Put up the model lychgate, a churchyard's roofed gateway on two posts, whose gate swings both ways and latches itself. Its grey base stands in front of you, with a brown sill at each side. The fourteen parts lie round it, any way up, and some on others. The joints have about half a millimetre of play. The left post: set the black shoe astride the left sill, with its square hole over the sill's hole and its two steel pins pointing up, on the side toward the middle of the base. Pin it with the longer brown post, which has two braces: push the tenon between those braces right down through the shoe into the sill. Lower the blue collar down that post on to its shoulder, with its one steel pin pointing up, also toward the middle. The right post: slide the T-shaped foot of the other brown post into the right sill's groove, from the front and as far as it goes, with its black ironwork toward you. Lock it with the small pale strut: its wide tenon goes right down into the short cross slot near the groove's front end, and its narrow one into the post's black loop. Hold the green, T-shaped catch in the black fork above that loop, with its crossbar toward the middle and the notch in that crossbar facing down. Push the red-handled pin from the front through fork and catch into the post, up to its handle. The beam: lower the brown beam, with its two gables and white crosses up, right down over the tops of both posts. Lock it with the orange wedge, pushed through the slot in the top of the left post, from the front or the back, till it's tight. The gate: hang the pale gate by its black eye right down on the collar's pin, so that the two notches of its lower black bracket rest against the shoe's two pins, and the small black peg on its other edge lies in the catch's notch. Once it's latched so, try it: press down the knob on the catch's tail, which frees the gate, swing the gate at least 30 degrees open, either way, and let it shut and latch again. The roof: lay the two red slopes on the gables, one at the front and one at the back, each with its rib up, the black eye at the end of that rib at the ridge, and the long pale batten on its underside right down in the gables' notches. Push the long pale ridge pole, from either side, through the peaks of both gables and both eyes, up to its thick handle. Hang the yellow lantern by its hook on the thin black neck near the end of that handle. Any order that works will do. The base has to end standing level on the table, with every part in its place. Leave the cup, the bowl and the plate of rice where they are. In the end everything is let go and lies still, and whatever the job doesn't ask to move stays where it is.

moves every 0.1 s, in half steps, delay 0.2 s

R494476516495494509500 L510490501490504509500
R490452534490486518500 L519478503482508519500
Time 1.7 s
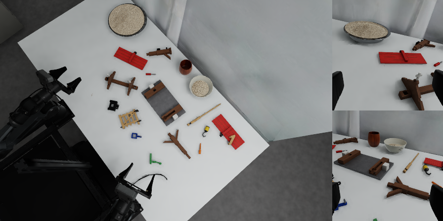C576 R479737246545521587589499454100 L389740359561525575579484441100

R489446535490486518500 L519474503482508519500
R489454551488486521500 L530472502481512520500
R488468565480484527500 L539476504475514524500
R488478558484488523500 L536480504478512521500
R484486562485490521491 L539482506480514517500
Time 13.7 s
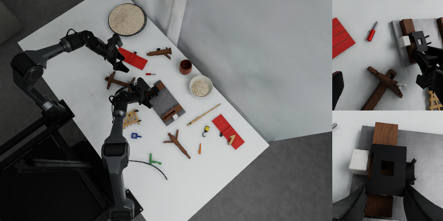C576 R481775344548579538564498423041 L452747374561577483533455417100

R504482514507500498490
R503482513506500499490
R501482511
R502482510
R501482511
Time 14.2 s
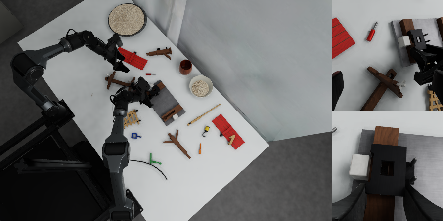C576 R482775345549578539564499423041 L452747374561577483533455417100

R501482511
R499486510
R499490504
R499496502
hold
hold
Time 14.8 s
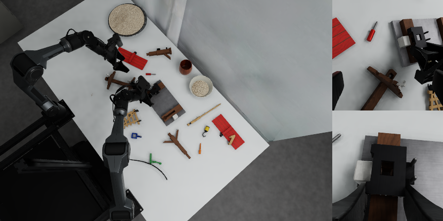C576 R483774346549577540564500423041 L452747374561577483533455417100

hold
R497502500
R496506502501498498490
R494510501
R496512499501496498490
R496512499
R494508501
R493504502
R495502503
R496502502
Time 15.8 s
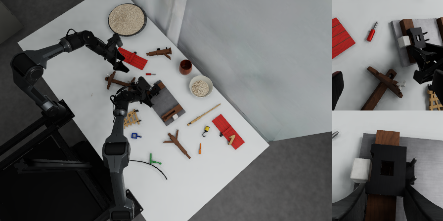C576 R483775346549577541564500423041 L452747374561577483533455417100

hold
hold
hold
hold
hold
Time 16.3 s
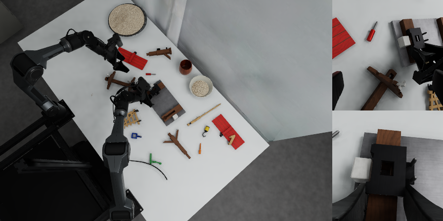C576 R483776346549577541564500424041 L452747374561577483533455417100

R500502500
R501506498
R501508498
R503512500
R503514497
R503516497
R503518497
R503520497
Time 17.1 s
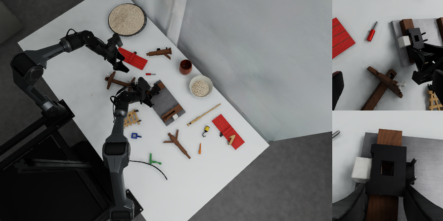C576 R483776346549576542565501424041 L452747374561577483533455417100

R501518498
R500516497
R500512497
R501512498
R501512498
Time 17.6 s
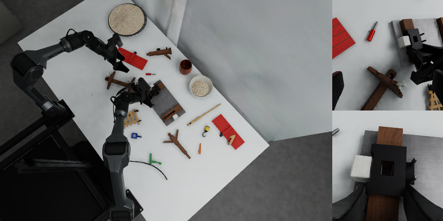C576 R482777346549576543565501424041 L452747374561577483533455417100

R501510498
R501508498
R501506498
R501504498
hold
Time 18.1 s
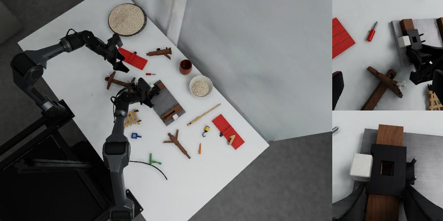C576 R482778346549577542565501424041 L452747374561577483533455417100

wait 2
R499502502499502502490
R496502502
R496502502
R494502501
R494502501
R494502501
R496502499
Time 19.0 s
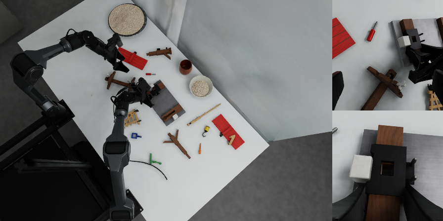C576 R483778347549577542564501423041 L452747374561577483533455417100

hold
R498502499500502500517
R498502499500502500517
R498502499500502500514
R499496502
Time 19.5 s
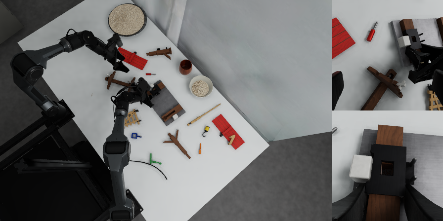C576 R483779347549577541564500423049 L452747374561577483533455417100

R500492503
R500492503
R500492503
R497486500
R493480496501498498500
R485464487
R478454476
R487438471505508504500
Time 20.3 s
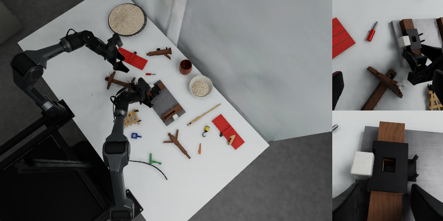C576 R481778346548577542564501423056 L452747374561577483533455417100

R500426472511516512500
R510432475513518513500
R527442465510524516500 L516514487495508493500
R546452455506530518500 L533526473491516490500
R552462453504528517500 L538530467490520487500
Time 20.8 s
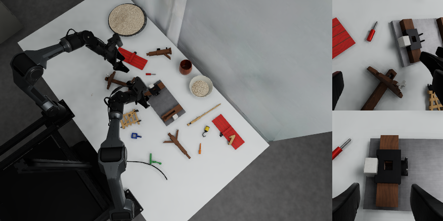C576 R478764343547576544560510420056 L452748374561577482533455417100

R560470446500530518500 L541532464490522484500
R563476440497530519500 L542532462490522481500
R560482441497528519500 L539532462490520481500
R562490435496528520500 L540534461488520480500
R563494433496526520500 L540536461489518478500
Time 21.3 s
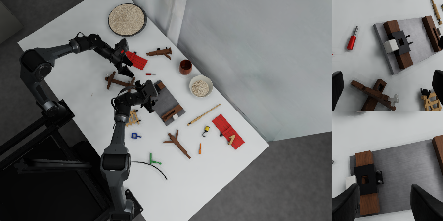C576 R489756334546581538540519410056 L460753368566569470518447417100

R561498436495524519500 L539536462491518477500
R559502432493524520494 L538536467492514478500
R557504428492526522494 L536536470494512476500
R552506431492524522500 L532534474494510479500
R550510427494524523500 L518522481496508486500
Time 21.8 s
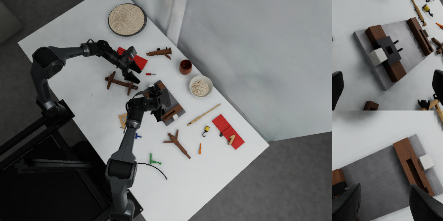C576 R501754322541587528519521404052 L469761363572557459502440420100

R548512423494524526500 L506508487498504493500
R542512431495520525500 L499500492
R539514428497520526500 L498498493
R537516424497522529500 L496500492
R530516436498520524500 L496500492
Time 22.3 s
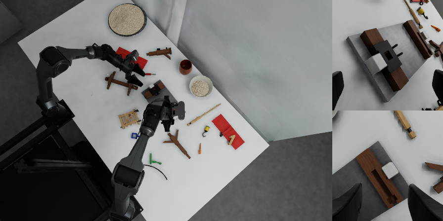C576 R511755309530594519498520402051 L472765361574551457496439421100

R528518432498522527494 L496500492
R527520426500522531494 L498498493
R517516442500516526500 L500498497
R517518439501518527500
R518520434503522531500
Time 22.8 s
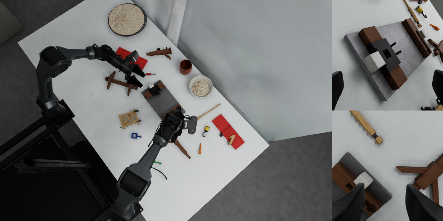C576 R518757296515598515479518404045 L472765360574551456495439421100

R514524431508526538500
R515526429509530539500
R510528438512530539500
R504528446512528539500
R500532453515528538500
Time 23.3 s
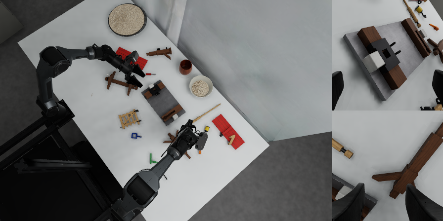C576 R523761283497598518458515411045 L472765360574551456495439421100

R496538458515530538500
R491546467514530540500
R488548474512528536500
R487538484508520528500
R485534490505516522500
